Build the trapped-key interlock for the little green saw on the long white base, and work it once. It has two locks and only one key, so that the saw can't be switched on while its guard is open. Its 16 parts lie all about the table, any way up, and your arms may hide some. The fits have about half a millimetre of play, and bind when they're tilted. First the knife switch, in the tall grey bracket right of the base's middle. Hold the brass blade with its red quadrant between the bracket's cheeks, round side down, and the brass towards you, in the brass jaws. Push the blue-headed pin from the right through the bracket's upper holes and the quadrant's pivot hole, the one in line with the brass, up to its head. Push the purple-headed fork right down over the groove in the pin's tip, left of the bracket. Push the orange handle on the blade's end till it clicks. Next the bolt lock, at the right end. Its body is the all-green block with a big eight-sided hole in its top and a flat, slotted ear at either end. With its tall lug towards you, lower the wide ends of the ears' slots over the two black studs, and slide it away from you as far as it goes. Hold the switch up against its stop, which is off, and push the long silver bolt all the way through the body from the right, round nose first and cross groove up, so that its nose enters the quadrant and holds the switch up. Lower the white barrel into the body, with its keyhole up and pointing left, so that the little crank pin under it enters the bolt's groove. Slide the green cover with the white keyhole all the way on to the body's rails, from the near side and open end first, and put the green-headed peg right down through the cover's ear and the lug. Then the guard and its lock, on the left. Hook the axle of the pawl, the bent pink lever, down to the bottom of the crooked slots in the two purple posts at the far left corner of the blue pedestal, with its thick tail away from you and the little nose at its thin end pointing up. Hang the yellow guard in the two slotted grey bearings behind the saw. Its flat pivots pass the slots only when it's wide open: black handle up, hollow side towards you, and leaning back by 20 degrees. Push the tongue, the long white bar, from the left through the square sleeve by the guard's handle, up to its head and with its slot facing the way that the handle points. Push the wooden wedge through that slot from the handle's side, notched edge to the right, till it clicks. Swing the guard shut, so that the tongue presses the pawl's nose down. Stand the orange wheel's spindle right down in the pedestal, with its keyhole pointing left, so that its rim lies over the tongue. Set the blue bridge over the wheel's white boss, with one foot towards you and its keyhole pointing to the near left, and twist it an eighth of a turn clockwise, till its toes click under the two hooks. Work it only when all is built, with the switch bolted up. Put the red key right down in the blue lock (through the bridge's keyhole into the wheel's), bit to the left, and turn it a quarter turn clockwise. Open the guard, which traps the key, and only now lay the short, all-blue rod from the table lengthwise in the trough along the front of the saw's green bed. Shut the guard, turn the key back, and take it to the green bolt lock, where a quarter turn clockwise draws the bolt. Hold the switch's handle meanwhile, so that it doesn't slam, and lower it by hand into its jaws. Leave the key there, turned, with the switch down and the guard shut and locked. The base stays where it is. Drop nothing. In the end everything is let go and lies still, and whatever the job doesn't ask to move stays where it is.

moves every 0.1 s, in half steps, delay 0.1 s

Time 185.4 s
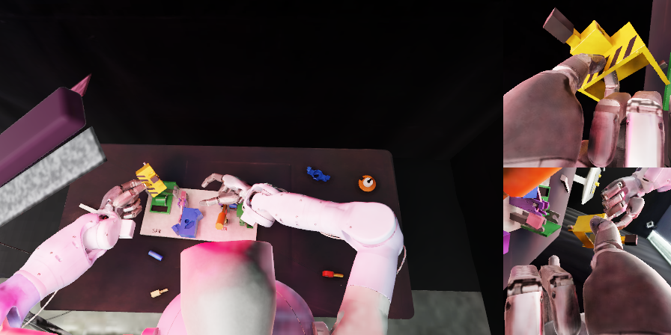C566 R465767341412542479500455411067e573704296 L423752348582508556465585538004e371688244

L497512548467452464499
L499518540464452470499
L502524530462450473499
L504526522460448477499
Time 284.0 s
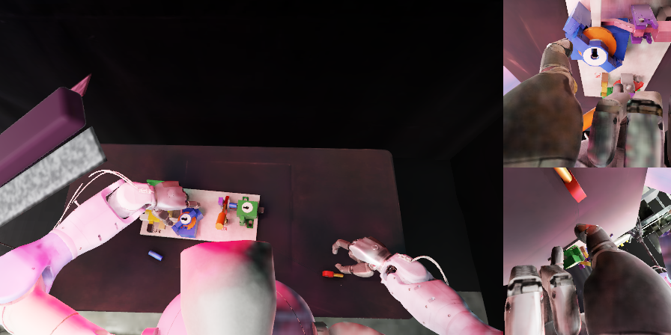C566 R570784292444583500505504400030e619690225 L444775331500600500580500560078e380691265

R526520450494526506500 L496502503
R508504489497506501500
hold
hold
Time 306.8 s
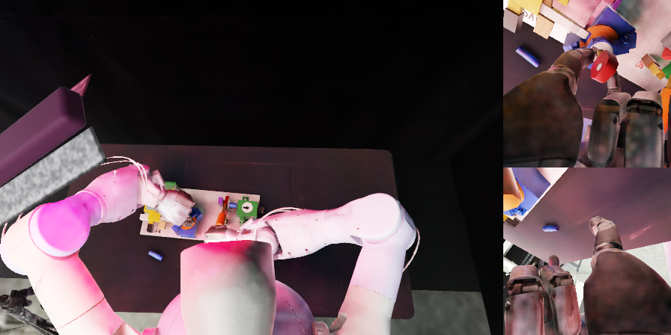C566 R468773301455586525588547497066e573690297 L447774327504597522596502472027e406665285

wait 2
L498482499
L499466497
L499454497500494500500
L497446496498486499500
L500460496492460494500e495464475
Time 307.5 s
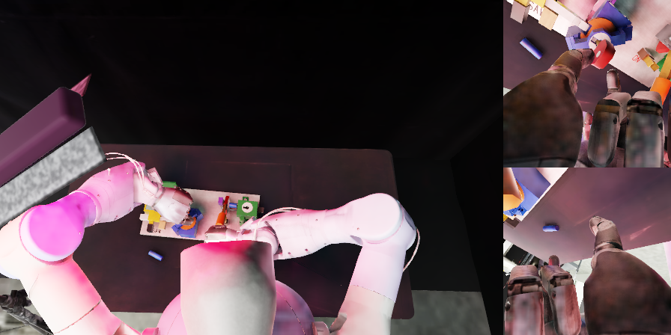C566 R468773301455586525588547497066e573690297 L447767327504598522597501476027e405661282

L503476495485438490500e488474476
L499484493482434491500
L497484494481434488500
L493488496480432487505
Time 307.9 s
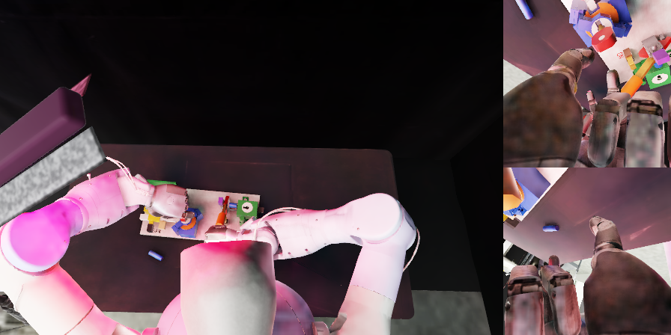C566 R468773301455586525588547497066e573690297 L447761325504599512598494519027e401655276

L488492496479432489505
L485496494476434490500
L482498495476434490500
L477502497476434490500
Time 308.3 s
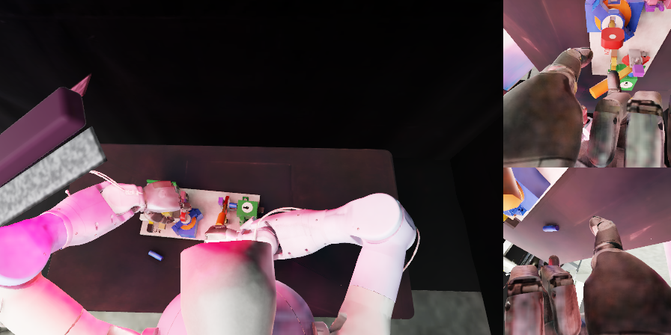C566 R468773301455586525588547497066e573690297 L445760325510600498575494566031e395655270

L472504497474434489500
L469510495474434489505
L466514496475434491505
L461516493472434492505
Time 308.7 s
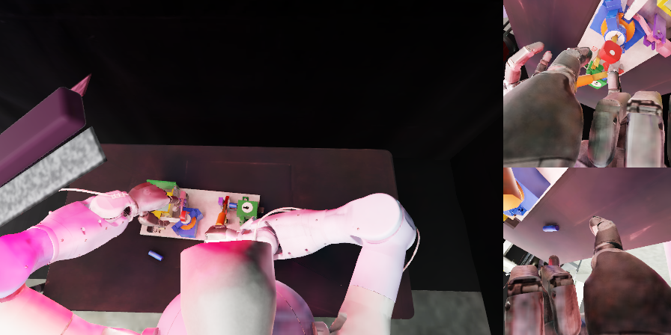C566 R468773301455586525588547497066e573690297 L438761324522597487533505594034e388656263

L457520491473436490500
L455524492475436491500
L451526490474434493500
L451528485472434494500
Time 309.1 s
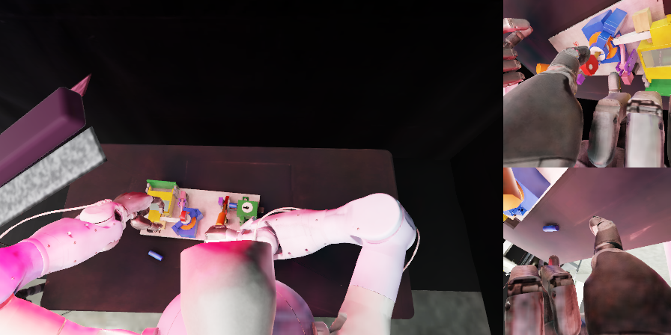C566 R468773301455586525588547497066e573690297 L429766322535592483485524596037e383659258

L449530485472434494500
L449530482473434495506
L449530480475434496506
L451530481476434494505
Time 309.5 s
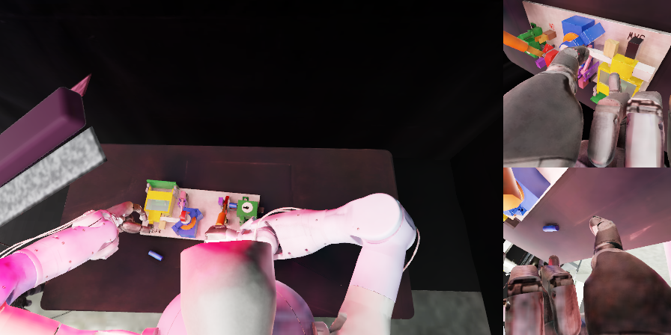C566 R468773301455586525588547497066e573690297 L417772318547587485443543570041e379663254

L454532480476434494500
L458532480477434492500e503504508
L464530483478434491500e507498517
L472526490478434491505
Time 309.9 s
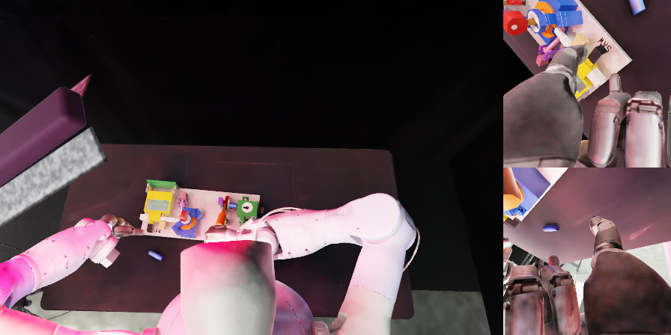C566 R468773301455586525588547497066e573690297 L408779314557582497421556526043e378666252

L479524493479432489505
L490524502483432484500e501516514
L500522509486432484500e505512521
L511516522488436480500
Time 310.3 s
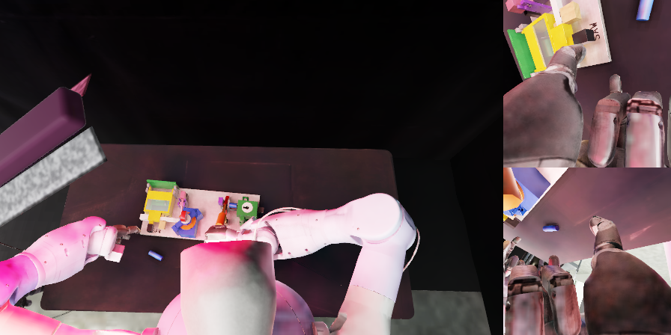C566 R468773301455586525588547497066e573690297 L405784314562577517427564476047e377670255

L521512529490434477500
L530506541493434474500e503526520
L538502552497436471500e507522526
L522502532499466484500
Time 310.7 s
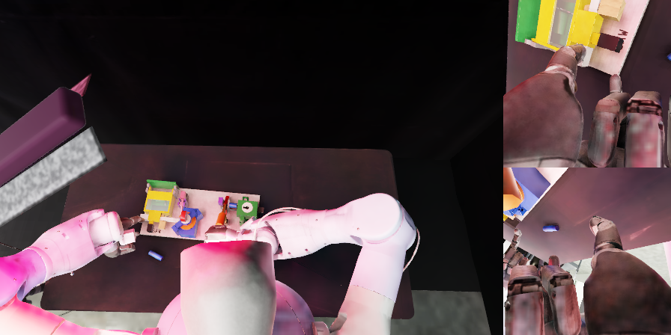C566 R468773301455586525588547497066e573690297 L411786321561566544461573443047e377675257

L503502506499492497500
hold
hold
hold
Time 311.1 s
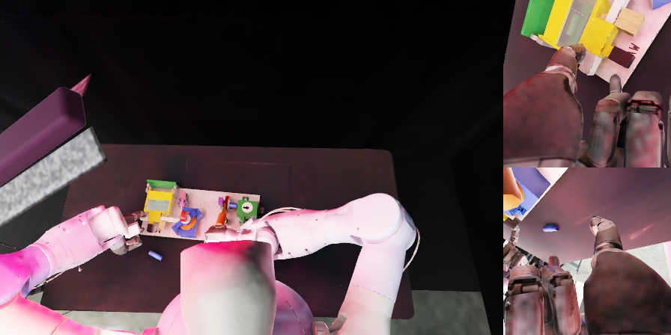C566 R468773301455586525588547497066e573690297 L412786324559564549470574439047e378677259

hold
L513510505
L527520510502498501500
L532516508
L534510504
L520504501e514494521
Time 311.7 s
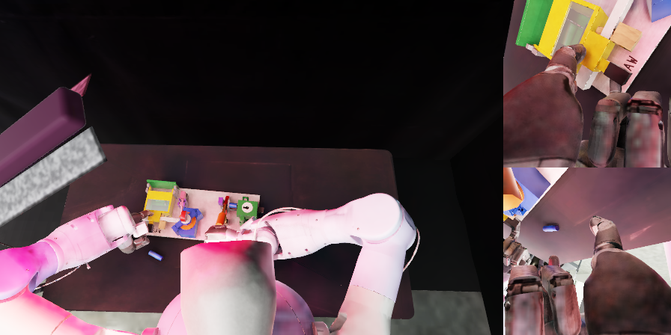C566 R468773301455586525588547497066e573690297 L418789326558564550470574440048e379679263

L504502500e510490512
L500492500503498499500
L499486497506496497500
L497478496507492495500
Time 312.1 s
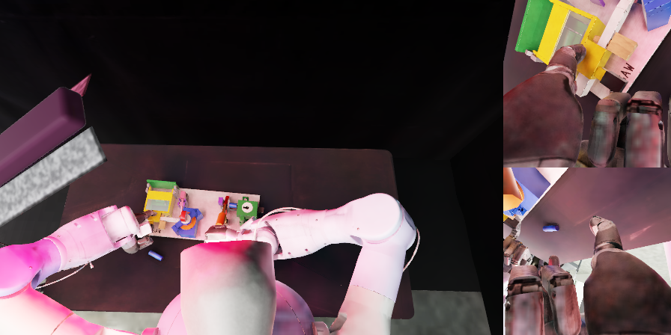C566 R468773301455586525588547497066e573690297 L420788325558563551471575440048e380678263

L495472497508490493500
L495466497511488492500
L495462497512486490500e478498452
L496458500513482489500e480500449
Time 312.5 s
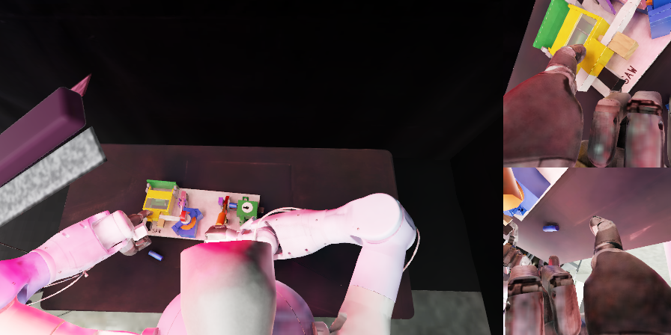C566 R468773301455586525588547497066e573690297 L419782325557556560480580444048e375678255

L495454504515482488500
L497454510507490495500
L500454513498498499500
L503452520494502499500
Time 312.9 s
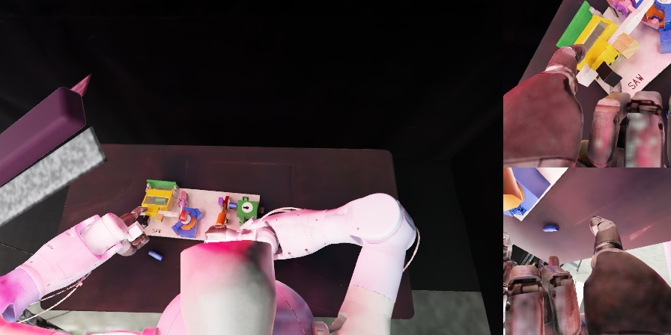C566 R468773301455586525588547497066e573690297 L418772326554549569490585448048e372678246

L503452524493502501500
L504452531495500504500e522448532
L506454532494498506500e530442538
L505456537497498510500
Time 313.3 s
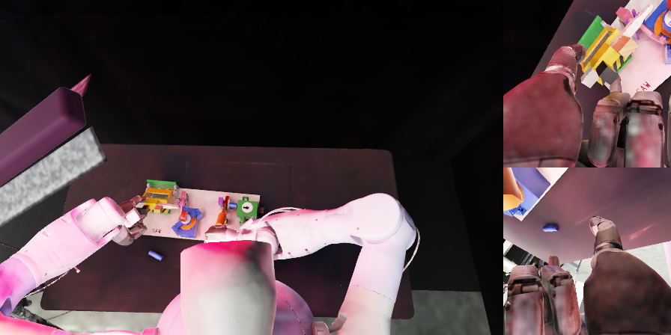C566 R468773301455586525588547497066e573690297 L419762331553553566489582444048e375671250

L507462538499496511500
L507466542500496509500
L506470544500496509500e543452543
L505474541503496506500e545452539
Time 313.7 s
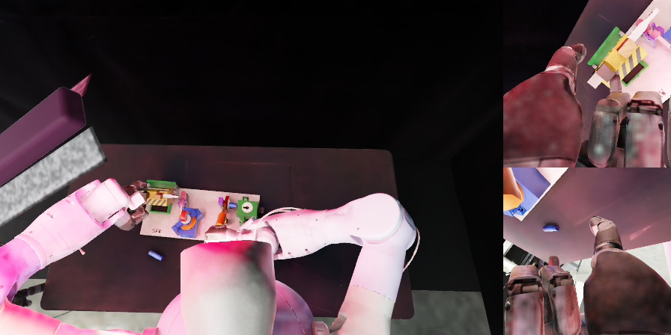C566 R468773301455586525588547497066e573690297 L420754340548557567485580442048e380664257

L504474543509498505500
L504482540510498503500
L506486540508498502500
L505490537504494502500e540474532
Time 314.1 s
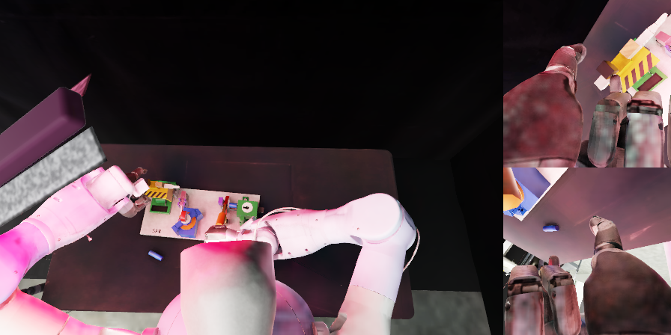C566 R468773301455586525588547497066e573690297 L421750349544555571484583446048e387658263

L505492537503490504500e548470537
L502492535502490505500
L503498529499492502500
L503500524500492500500
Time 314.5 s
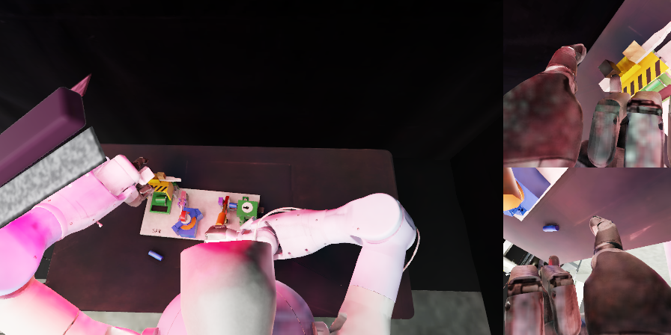C566 R468773301455586525588547497066e573690297 L422748356538554575486583447048e394655269

L502500522499492502500e539482525
L501500519501494503500e546476524
L503498520501496503500
L501502514
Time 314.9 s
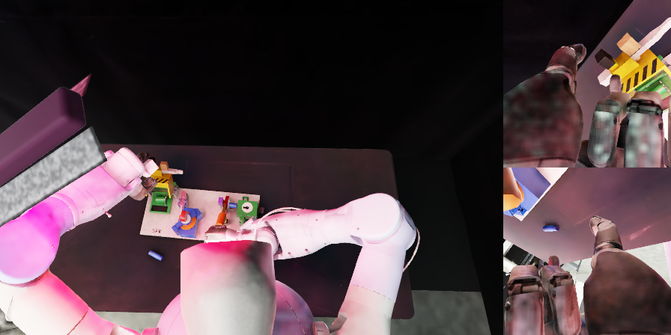C566 R468773301455586525588547497066e573690297 L422748361534555577488583446048e400653273

L502502510500496500500
L499502506e522490509
Le521488507
hold
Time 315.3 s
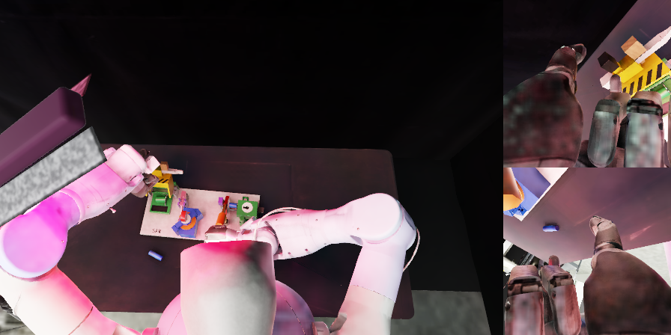C566 R468773301455586525588547497066e573690297 L422749363532555577489583446048e403652275

hold
hold
hold
hold
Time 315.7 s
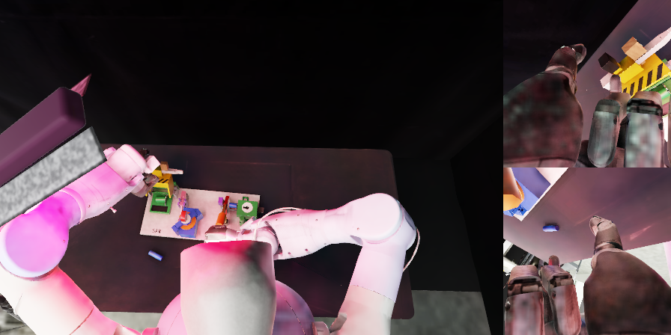C566 R468773301455586525588547497066e573690297 L423748363532555577489583446048e404651275

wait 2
L502478492
L501460485
L497492458490486488500
L497528433482474475500e486490479
L495550423476468469506e483498484
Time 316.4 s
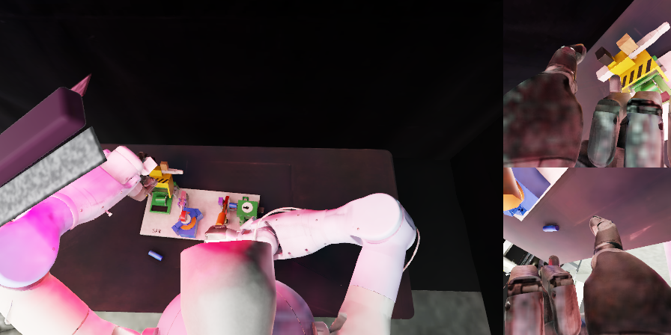C566 R468773301455586525588547497066e573690297 L423746356530557577498581441048e402649271

L496556421475466466506
L495560416475464466506
L495560416475464466500
L495562416475466466505
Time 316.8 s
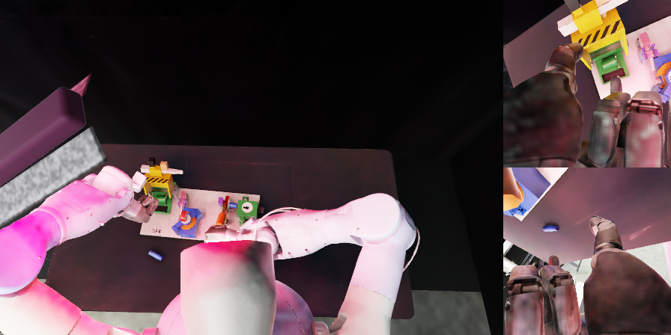C566 R468773301455586525588547497066e573690297 L422758339526564573534565432054e395651267

L496562417475466466500e469524486
L496560417475464466505e470528484
L495560416475464466500
L497560415474464464500
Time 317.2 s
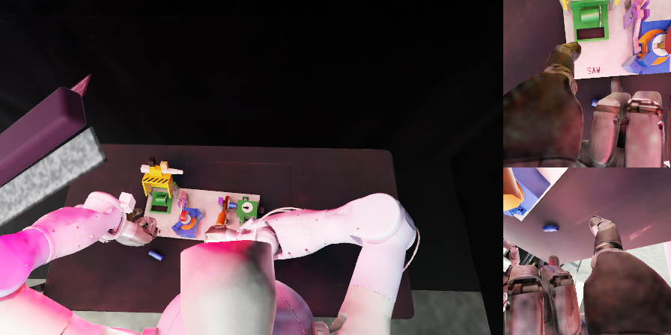C566 R468773301455586525588547497066e573690297 L421771321524570567565539435060e388658263

L497560415473464465500
L496562414475464466500
L497562415475466466500e448574445
L498536452485480481500e467550460
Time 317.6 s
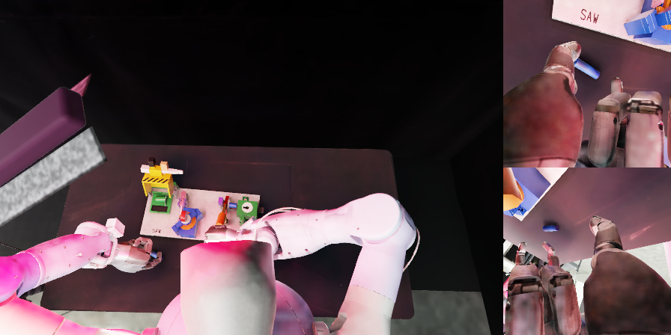C566 R468773301455586525588547497066e573690297 L420784303527576559587508451060e379668257

L499510486497494494500
hold
hold
hold
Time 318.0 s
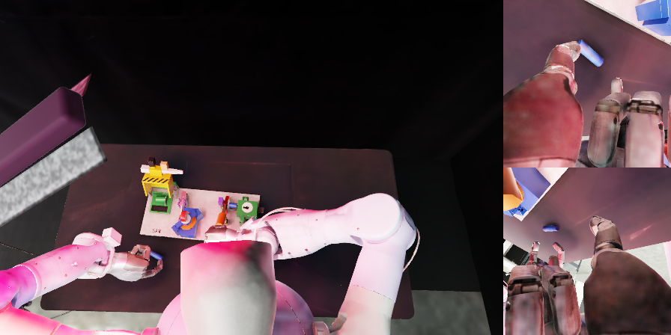C566 R468773301455586525588547497066e573690297 L420786299528576558590501456060e375674253

hold
L501524507
L499548515
L501554514
L507550513e503548520
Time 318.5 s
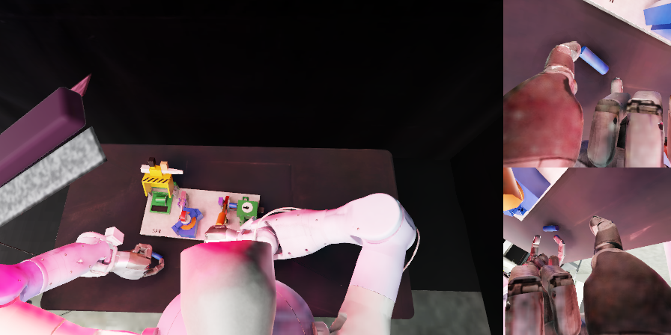C566 R468773301455586525588547497066e573690297 L420793301528576558590501456060e376678257

L504530505499502502493e493538496
L498512495499500502493
L499504497500500500492
L499504497
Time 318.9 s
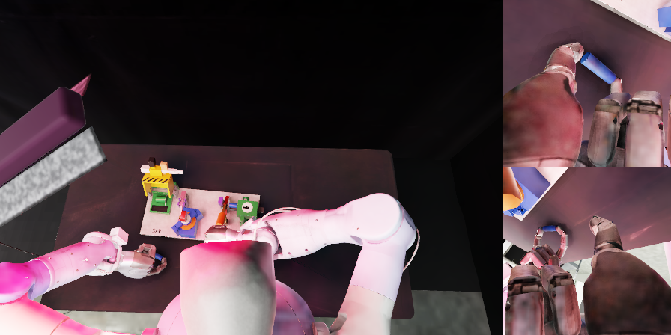C566 R468773301455586525588547497066e573690297 L421798302528577558589501455054e376684258

L500502500500500500460e493510487
L500500500500500500460e493508487
L498500499500500500460
L500500500500500500460
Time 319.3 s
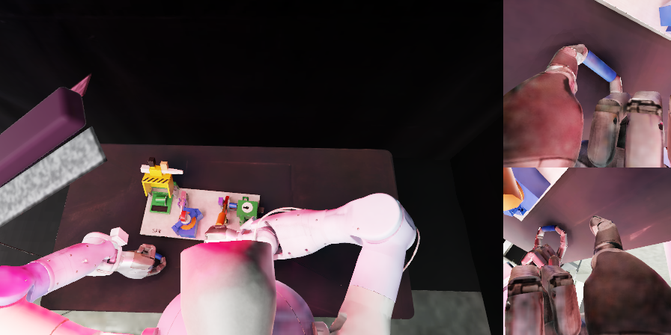C566 R468773301455586525588547497066e573690297 L421798302528577558589501455046e375685257

L500500500500500500460
hold
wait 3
R476470524488512498500
R454440548476524494500
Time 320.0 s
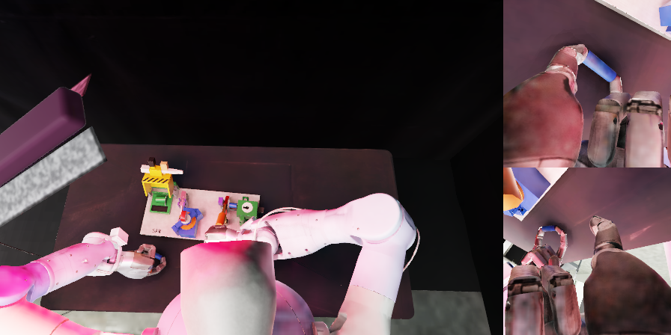C566 R467772302456587524588546494066e572690298 L421798302528577558589501455046e375685256

R441438560470528493500 L495468504507498504490
R438446562467530494500 L492436511513498509490
R431464566467532494500 L487430550524490506490
R428478568465534493500 L485434585534484504490
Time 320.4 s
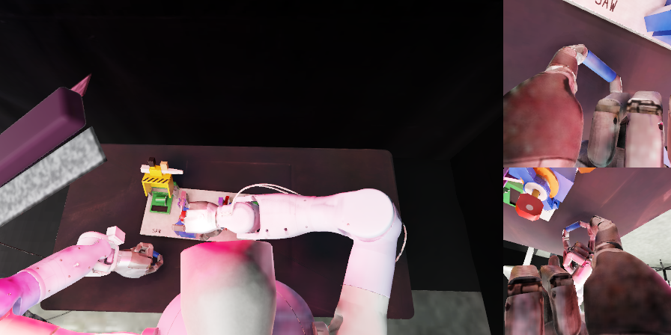C566 R455760315465593512586537464066e564688300 L419790305523573564590508457046e372683248

R428500568463536492500 L485440596534480500490
R428516568463536492500 L488444600532480494490e498506499
R431536563463532492500 L505460602531482485490
R434548560465530493500 L520472603530482477490
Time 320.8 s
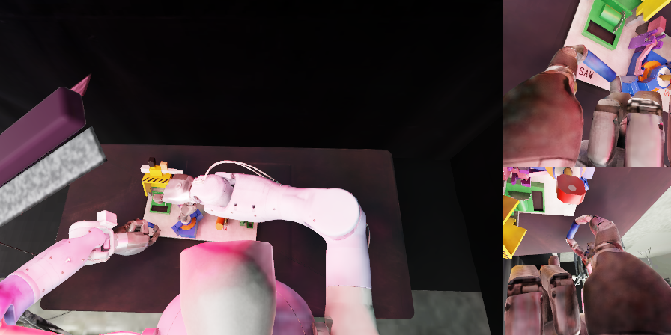C566 R440761330471596494573518435066e548693302 L417778326514555583595515473046e372684246

R462530530481518497500 L526524575526482476490
R487508502 L528570546523480474490e527568569
L518552517510490485490e514554530
L505516498
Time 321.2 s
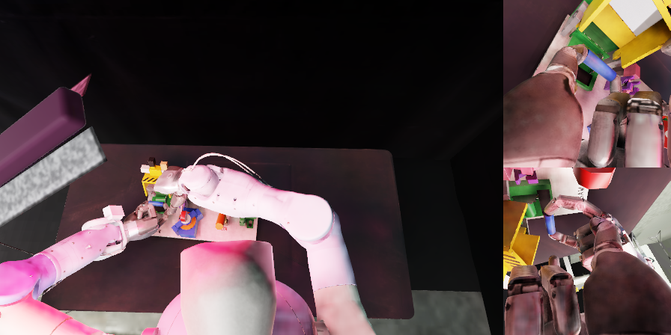C566 R433766336472595486566509426066e537700301 L421783340510536593599502488046e376690259

hold
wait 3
L497510501
L496518500
L496522500501498503490
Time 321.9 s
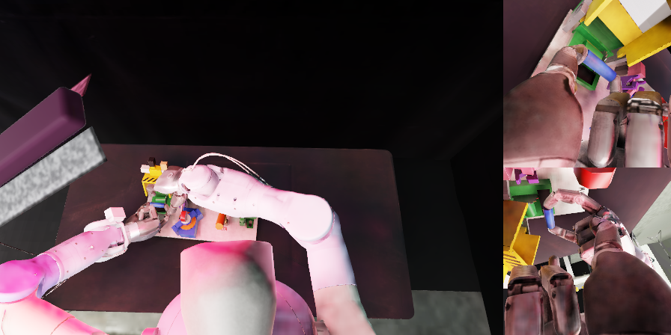C566 R433766336472595487566509425066e537700301 L421785340510536593599501489046e377692260

L496522500e495526488
L498512499e493522483
L495506497
hold
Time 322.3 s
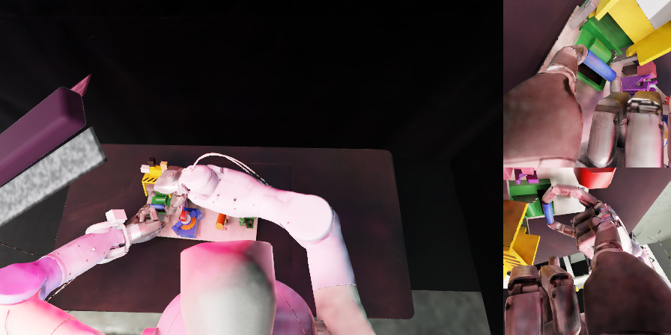C566 R433766336472595486566509425066e537700301 L420788340509536593599502490046e377696259

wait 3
L500502500
L500506500
L501506498
L500506500e495520484
L500506500e492524480
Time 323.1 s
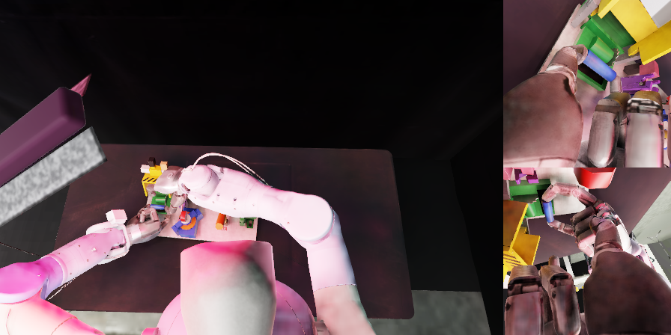C566 R433766336472595486566509425066e537700301 L421789340509535593599502489046e377697259

L496510498
L500510500
L500508500
L497506501e497518485
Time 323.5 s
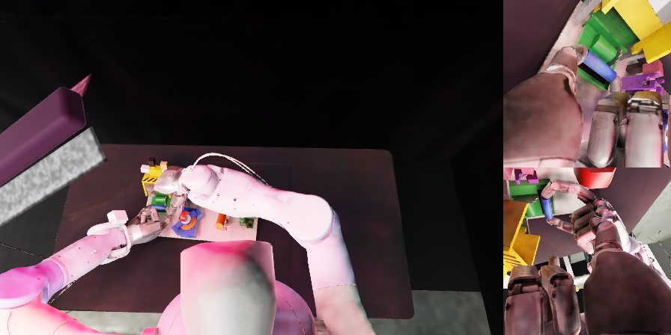C566 R433766336472595486566509425066e537700301 L421791340509536593599502489046e376700257

L499506502e496520482
L497510496
L499506497
hold
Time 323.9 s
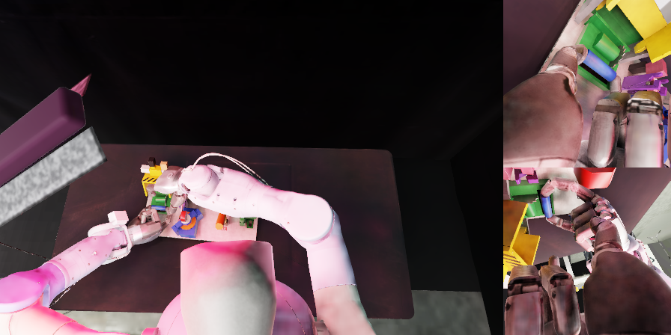C566 R433766336472595486566509425066e537700301 L421792340509536593599502489046e376702255

Le499508493
Le499508493
hold
hold
